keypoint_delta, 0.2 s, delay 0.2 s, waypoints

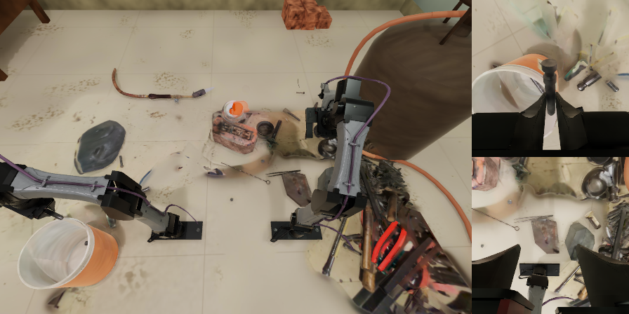R 314 635 470, 0 86 50, 100 -1 2, 87. L -584 680 197, -43 90 9, 36 8 93, 14. Camera 944, 1 86 51, 100 -2 0

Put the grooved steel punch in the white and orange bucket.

R500500500 L550509414487499460513505484
